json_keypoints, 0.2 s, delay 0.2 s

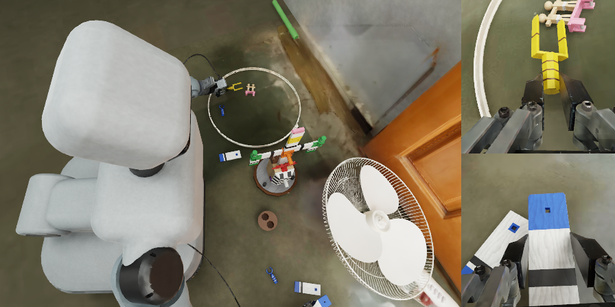R 514 -374 55, 62 30 -72, 43 -90 0, 40. L 175 710 59, 65 43 -63, 28 -90 -32, 15. Camera 159 -190 1290, 1 38 -93, 100 -3 0
{"right": {"points": [439.1, -410.6, 141.1, 501.1, -347.4, 54.6, 527.1, -401.3, 54.6]}, "left": {"points": [97.3, 658.6, 134.3, 180.0, 694.4, 53.3, 170.3, 725.6, 64.5]}}

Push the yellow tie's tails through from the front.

{"right": {"points": [439.3, -410.5, 141.2, 510.0, -365.3, 54.9, 518.7, -383.3, 54.9]}, "left": {"points": [135.5, 654.4, 152.7, 220.9, 704.0, 83.8, 218.1, 720.4, 95.0]}}
